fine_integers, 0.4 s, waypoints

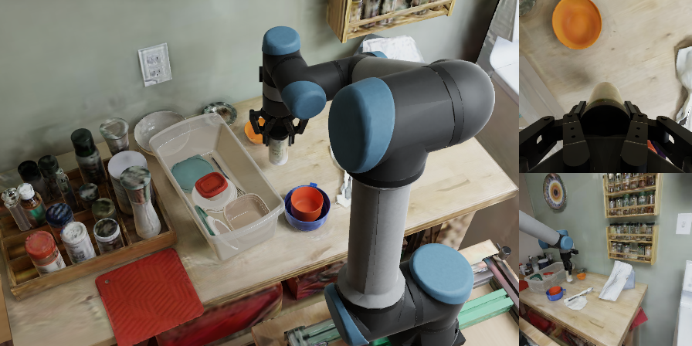R 491 112 119, -1 0 -100, -36 -93 0, 45. Camera -400 508 1201, 58 -23 -78, -36 -93 0
49073,11184,11890,30859,-5823,-206,4463

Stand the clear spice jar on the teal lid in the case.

49281,11257,20013,30866,-5837,-105,456
